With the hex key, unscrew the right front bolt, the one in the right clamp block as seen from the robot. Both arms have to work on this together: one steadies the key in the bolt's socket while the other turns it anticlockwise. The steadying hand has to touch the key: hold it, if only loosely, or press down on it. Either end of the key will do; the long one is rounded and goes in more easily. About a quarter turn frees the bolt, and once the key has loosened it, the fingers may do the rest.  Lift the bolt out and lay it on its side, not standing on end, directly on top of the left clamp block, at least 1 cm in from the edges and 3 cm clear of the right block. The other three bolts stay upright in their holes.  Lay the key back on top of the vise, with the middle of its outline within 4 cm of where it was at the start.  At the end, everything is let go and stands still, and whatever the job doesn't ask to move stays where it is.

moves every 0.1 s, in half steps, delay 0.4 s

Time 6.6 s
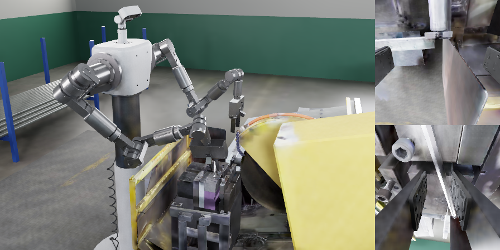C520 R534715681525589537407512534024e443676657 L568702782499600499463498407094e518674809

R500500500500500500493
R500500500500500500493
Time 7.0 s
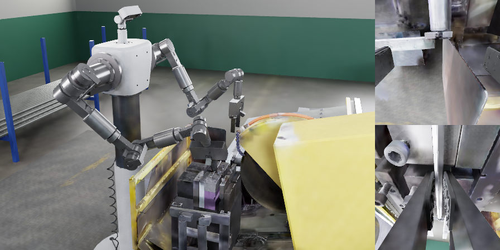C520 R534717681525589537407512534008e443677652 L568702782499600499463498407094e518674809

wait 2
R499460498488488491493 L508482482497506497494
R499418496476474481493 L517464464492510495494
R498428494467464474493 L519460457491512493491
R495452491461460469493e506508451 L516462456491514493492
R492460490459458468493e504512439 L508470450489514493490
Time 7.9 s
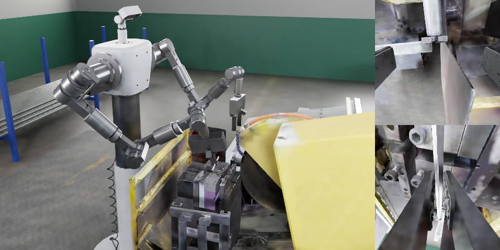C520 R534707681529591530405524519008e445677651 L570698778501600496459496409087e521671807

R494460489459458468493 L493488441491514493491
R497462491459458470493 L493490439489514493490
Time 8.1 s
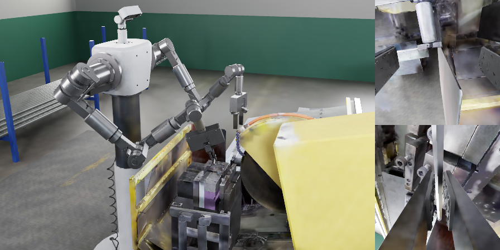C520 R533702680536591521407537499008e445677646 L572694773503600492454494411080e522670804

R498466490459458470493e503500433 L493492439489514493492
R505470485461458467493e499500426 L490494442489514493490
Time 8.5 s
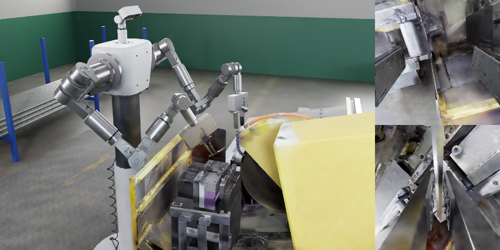C520 R531693678553585508426550456008e445679636 L571690760508598483444491418067e521669799

R515482482459458468493 L483498440488516491491
R515482484461458467493 L481502441488516491490
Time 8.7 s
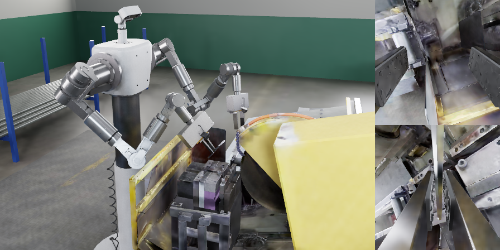C520 R531690677562579504440550437008e445679629 L571689754510597479440489421060e520670797

R514482484461458467493 L480504444488516491492e485514505
R513482483459458468493e471488415 L478506444488516491490e484516510
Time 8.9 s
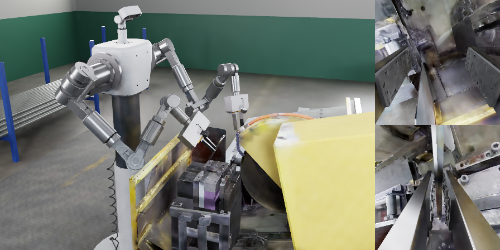C520 R532688676568573504454547425008e445679623 L570689749511596475436488424056e519670796

R512484481459458470493e466488417 L476506445488518491491
R507502489470470477493 L476508445488518491489
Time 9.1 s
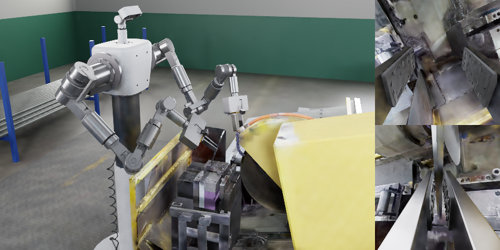C520 R534685674578562506478536409008e443678611 L568688741513594469430487430046e517672795

R504520492479480484493 L476508445488516490492
R501516497489490493493 L485504469492510495500
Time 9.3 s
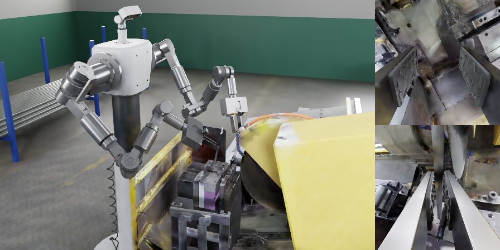C520 R536683673584553510497523403008e441677601 L565689734515592463425486435040e515674795

R499504498e483512506 L495502493
Re486514509
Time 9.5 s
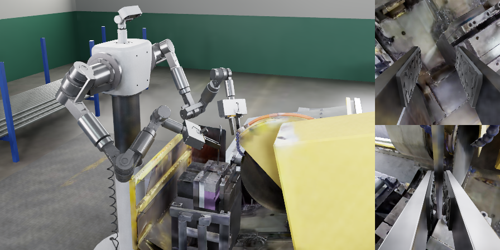C520 R537681672587547515511511401008e438676594 L564689730515590460421486440035e513675795

hold
hold
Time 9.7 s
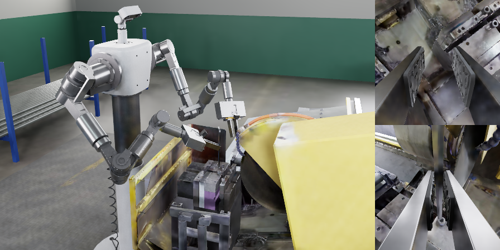C520 R537684671588543519521501402008e435675589 L560690723515587454417486446028e510677795

hold
L502500495e503498501
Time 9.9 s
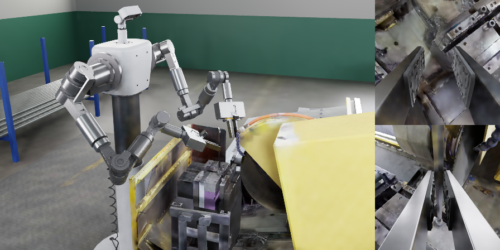C520 R537684671588543519521500402008e434676589 L560690722515587453416486447028e510678795

L505496479498504494500e508496505
L510494458493508488500e514496516
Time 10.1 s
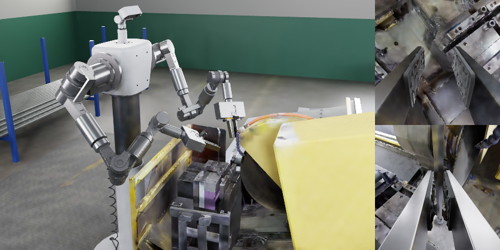C520 R536684671588543519521501402008e433677590 L560690722515587453416486447028e510678795

L510494439490512484500e519494523
L503494427489516483500e525490527
L495498417487518481500e529488532
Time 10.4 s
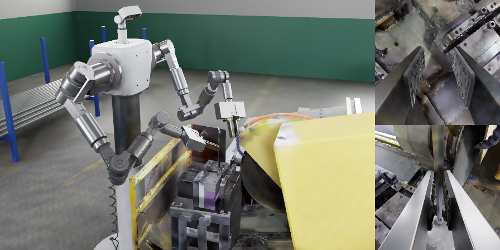C520 R536684671588543519521501402008e433676590 L561690721516587453416487448028e510677796

L484504414486520484500e530486536
L471512415484524485500e531484538
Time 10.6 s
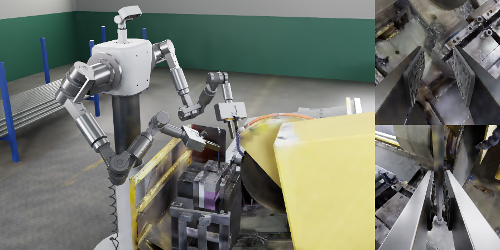C520 R536684671588543519521501402008e433676590 L562689716518584449413490452028e512677798

L459518421484524486500e529484539
L448526432486524490500e528482537
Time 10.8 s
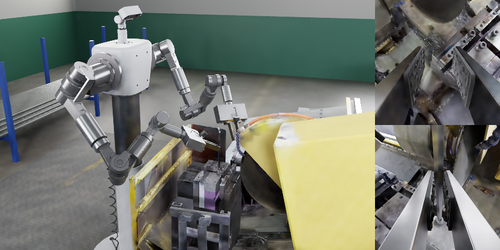C520 R536684671588543519521501402008e433676590 L562688709520581446410493456028e514676800

L442534445487524494500e526482535
L440536458488522496500e522482532
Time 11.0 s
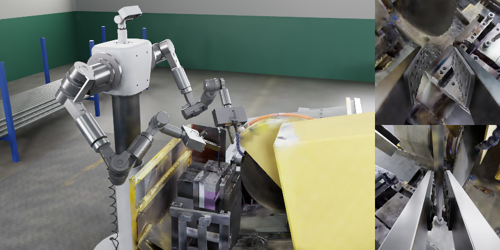C520 R536684671588543519521501402008e433676590 L560689699521577439407496463028e517675803

L442536470490518497500e519484529
L451534482494514500500e514486522
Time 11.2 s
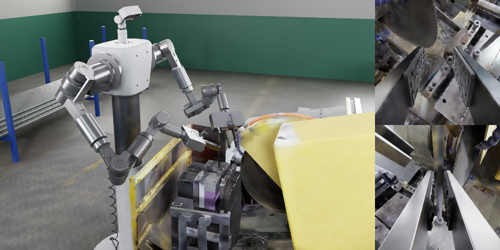C520 R536684671588543519521501402008e433676590 L556690690519572433404499472028e520673808

L464524489494510500500e511490517
L480514497496506501500e507494512
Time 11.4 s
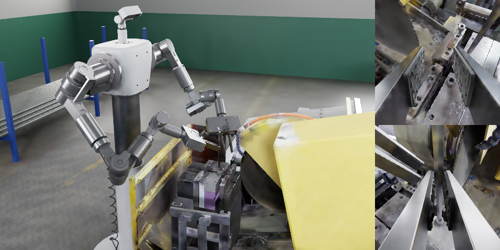C520 R536684671588543519521501402008e433676590 L547695682513566426401501484028e524671812

L494506500e503498503
hold
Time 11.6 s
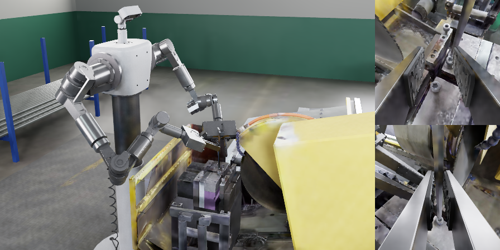C520 R536684671588543519521501402008e433676590 L541698679508564424400501490028e526669815

hold
hold
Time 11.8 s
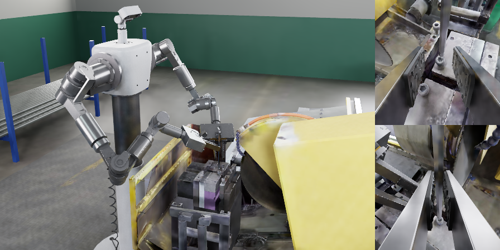C520 R536684671588543519521501402008e433676590 L537701678505562422400500493028e527668817

hold
R504504499503492501493
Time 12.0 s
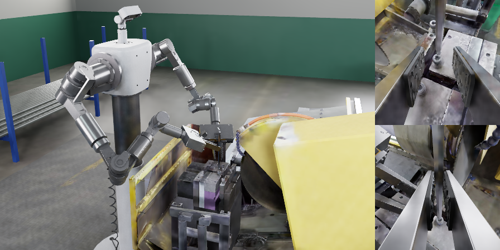C520 R536684671588543519521501402008e433676590 L537701678504562422400500494028e527668817

R506506498503484501493
R504506494500490500493
R502506495e476518511
R499508498e474528522
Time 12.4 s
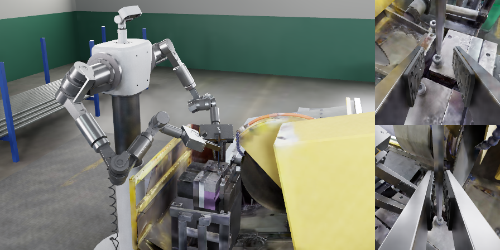C520 R537684672588543521522501403008e433676589 L537701678504562422400500494028e527668817

R496512501
R500504500
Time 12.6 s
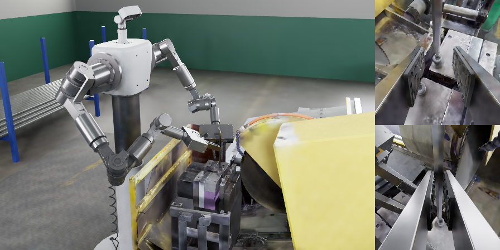C520 R537684671587543525526502404008e432674585 L537701678504562422400500494028e527668817

hold
hold
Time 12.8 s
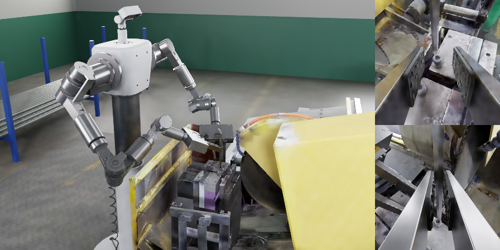C520 R537685671587543526528501404008e430676586 L537701678504562422400500494028e527668817

hold
R499504503
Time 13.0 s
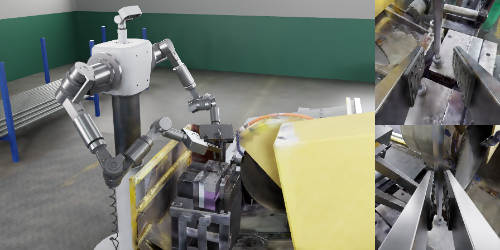C520 R537686671586543526528502404008e429677587 L537701678504562422400500494028e527668817

R499506503499500503493
R500506500
R500508500e485514512
R498508501e479516514
R496508499
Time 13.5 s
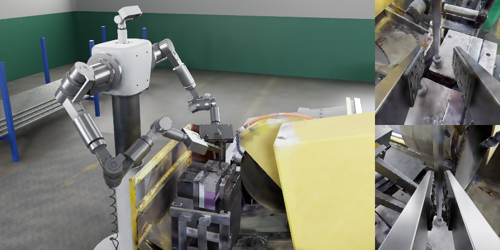C520 R537686671587543526528502404008e429677587 L537701678504562422400500494028e527668817

R496506499
R496506499
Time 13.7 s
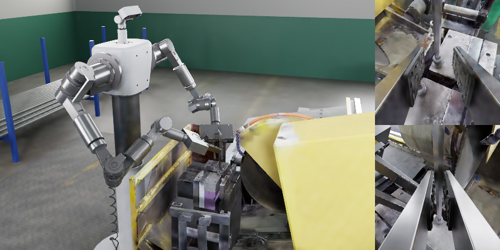C520 R537687671586544525528501404008e428678588 L537701678504562422400500494028e527668817

R496508499
R496508499e484512508
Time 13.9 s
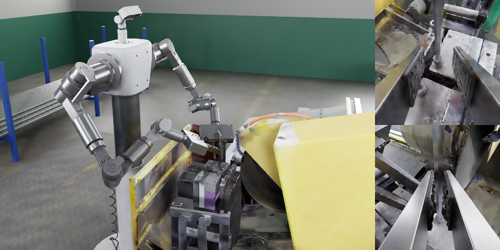C520 R537688671586544526528501404008e427679589 L537701678504562422400500494028e527668817

R502504499e489510510
R507500502
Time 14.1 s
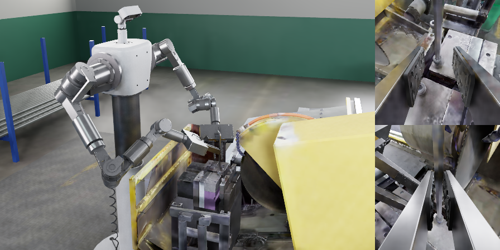C520 R537688671586544526528501404008e427679589 L537701678504562422400500494028e527668817

R505498502
hold
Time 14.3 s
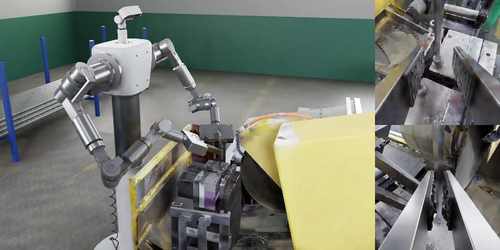C520 R537688671587543526528501404008e426680589 L537701678504562422400500494028e527668817

hold
hold
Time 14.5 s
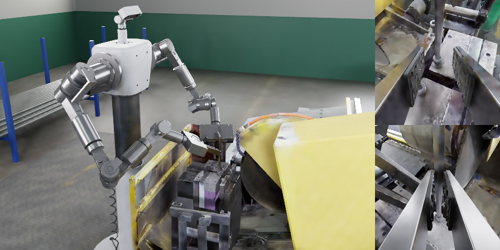C520 R537689671586544525528501404008e425681590 L537701678504562422400500494028e527668817

L501518480501500497500
L504536463
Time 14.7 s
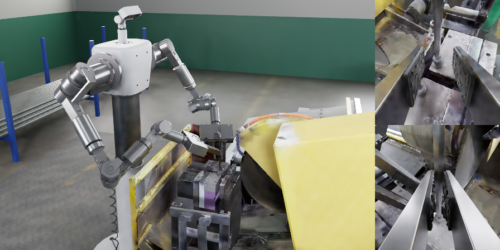C520 R537689671586544525528501404008e425681591 L537701678504562422400500494028e527668817

L502532463502502499495e462532454
L502526470502500499495e453538458
L496514482499498503495
L498504494500500500495
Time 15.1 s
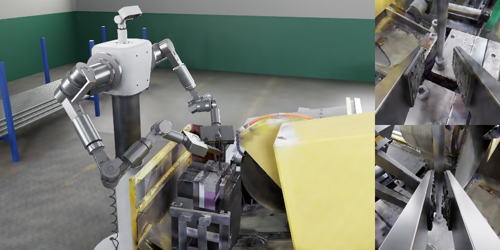C520 R537689671586544525528501404008e425681591 L538704676505563422400501494028e526669815

L500500500500500500495
L500500500500500500495
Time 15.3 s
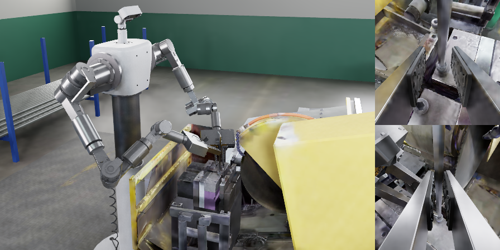C520 R537689671586544525528501404008e425681591 L539707672505563423400502494025e522672810

L500500500500500500495
L500500500500500500495
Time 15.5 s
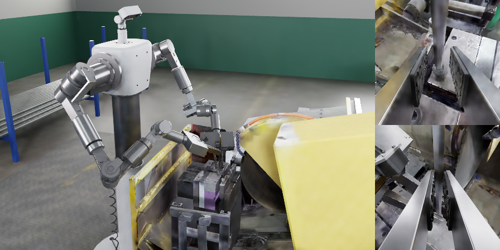C520 R537689671586544525528501404008e425681591 L538709671505563423400501494021e520674808

L500500500500500500495
L500500500500500500495
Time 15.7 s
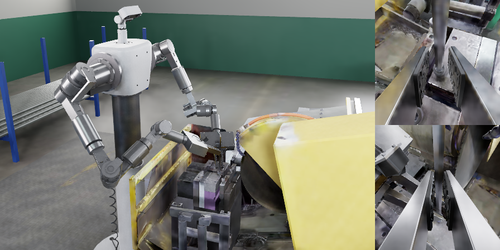C520 R537689671586544525528501404008e425681591 L538708671505563423400501494018e520674808

L500500500500500500495
L500500500500500500495
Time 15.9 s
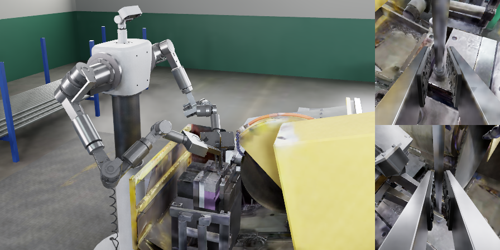C520 R537689671586544525528501404008e425681591 L538708671505563423400501494015e520674808

L500500500500500500495
L500500500500500500495
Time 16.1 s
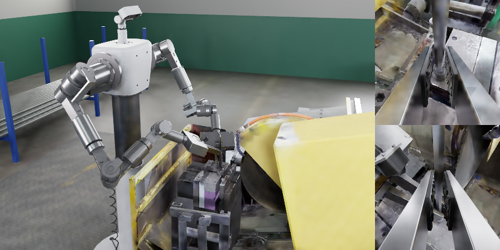C520 R537689671586544525528501404008e425681591 L538708671505563423400501494012e520674808

L500500500500500500509
hold
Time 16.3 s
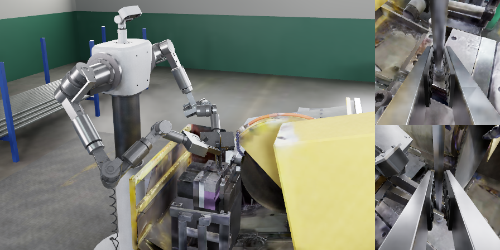C520 R537689671586544525528501404008e425681591 L538708670505563423400501494009e520674808

hold
hold
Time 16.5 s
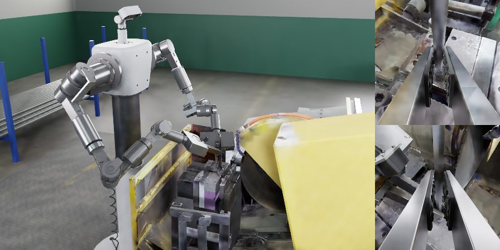C520 R537689671586544525528501404008e425681591 L538708670505563423400501494009e520674808

R499500498500484500493
R499498498500468500493
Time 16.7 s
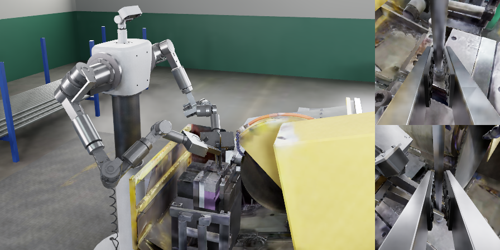C520 R537689671586544525528501404008e425681591 L538708670505563423400501494009e520674808

R502498493502466499493
R504498492501466497493e501450432
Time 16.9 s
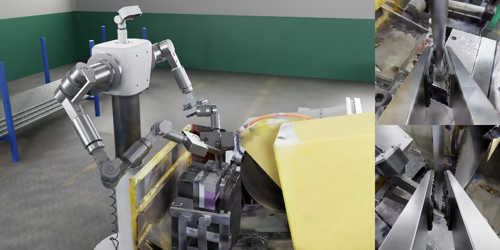C520 R537689671586544525528501404008e425680590 L538708670505563423400501494009e520674808

R505496492499466498493e504450441
R501500496502466499493
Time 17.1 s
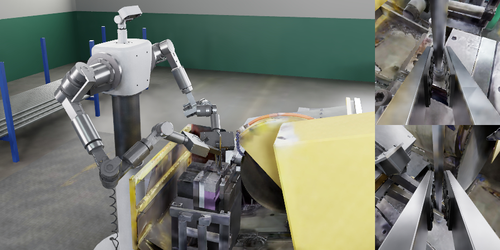C520 R537689671584544533536501407008e425677585 L538708671505563423400501494009e520674808

R502498493502466499493
R504496492501468502493e525446463
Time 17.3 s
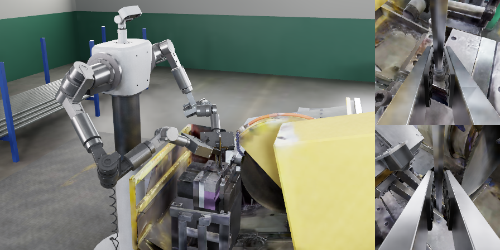C520 R537689671580544541545501411008e426672577 L538708670505563423400501494009e520674808

R504496492500468500493e511486496
R499500498503466501493
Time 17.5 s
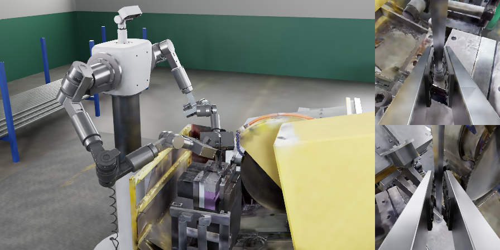C520 R537689671572543555560500420008e427665569 L538708670505563423400501495008e520674808

R500498500503466501493
R500498500503466501493e522528543
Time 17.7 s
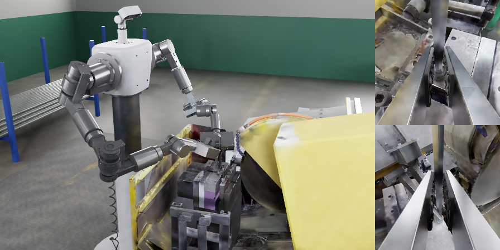C520 R537689671564542564570500429008e431657564 L538708670505563423400501494009e520674808

R500498500502464499493e530532553
R497500503501464497493
